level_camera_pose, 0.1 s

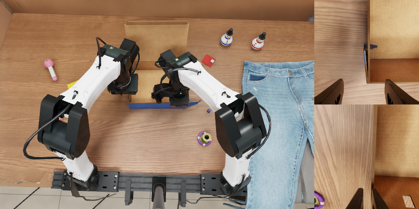R 77 822 301, 3 100 -9, 0 9 100, 9. L -118 797 331, 0 100 -1, 100 0 -1, 41. Camera 910, 0 94 33, 100 0 0
R519705325503600491500509600009 L470699333500600499600500499041

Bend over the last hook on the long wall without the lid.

R522699327496600493518507598000 L472698332500600499599500485036
